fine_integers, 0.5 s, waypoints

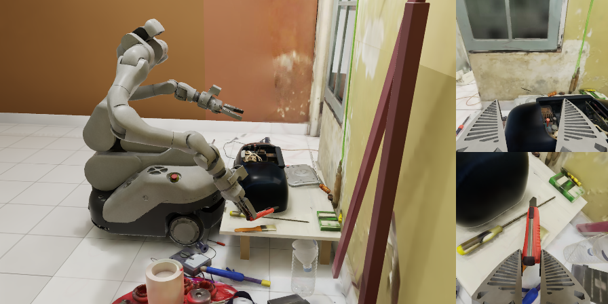R 492 -347 247, 49 21 -84, 69 -69 23, 36. L 408 246 515, 93 1 -37, 0 -100 -1, 119. Camera 549 -1830 1065, -9 93 -34, 99 10 0
49239,-34724,24665,27385,12317,8708,3593,40838,24649,51534,-25886,68,-17636,11900

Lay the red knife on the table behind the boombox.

66479,-29268,26376,21302,18113,9512,0,40838,24649,51533,-25886,68,-17636,11900
